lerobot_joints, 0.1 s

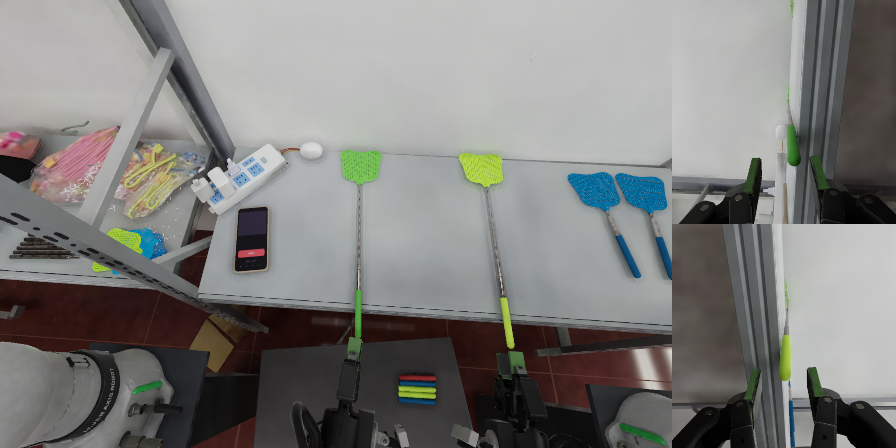R joints 121 50 1 -143 -59 97 103, 110 -245 6, 100 0 -2, 2 0 100, 46. L joints 7 -81 -132 -127 21 129 -57, 111 50 15, 99 -11 2, 1 -8 -100, 45. Camera 62 65 659, 43 6 -90, 8 -100 -3
{"right_j1.pos": 121.0, "right_j2.pos": 50.1, "right_j3.pos": 0.9, "right_j4.pos": -142.7, "right_j5.pos": -59.4, "right_j6.pos": 97.3, "right_j7.pos": 103.3, "right_grip.pos": 50, "left_j1.pos": 6.8, "left_j2.pos": -81.2, "left_j3.pos": -132.2, "left_j4.pos": -127.4, "left_j5.pos": 21.1, "left_j6.pos": 128.8, "left_j7.pos": -57.0, "left_grip.pos": 50}

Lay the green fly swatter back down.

{"right_j1.pos": 122.4, "right_j2.pos": 50.2, "right_j3.pos": 3.1, "right_j4.pos": -140.7, "right_j5.pos": -55.3, "right_j6.pos": 93.9, "right_j7.pos": 101.2, "right_grip.pos": 50, "left_j1.pos": 5.9, "left_j2.pos": -79.2, "left_j3.pos": -133.0, "left_j4.pos": -126.1, "left_j5.pos": 20.6, "left_j6.pos": 125.2, "left_j7.pos": -56.1, "left_grip.pos": 50}
